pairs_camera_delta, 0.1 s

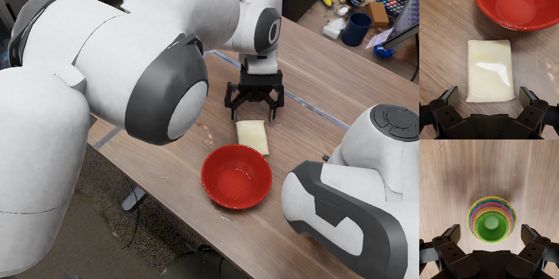R 234 144 723, -1 51 86, -61 67 -41, 85. L 111 -55 901, 0 83 56, -100 1 -2, 85. Camera 782, 1 -51 -86

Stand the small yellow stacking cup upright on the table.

R: position x=-1 y=+4 z=+1 rotation rx=+0.2 ry=+0.1 rz=+0.1 | L: rotation rx=+0.1 ry=-0.1 rz=+0.0
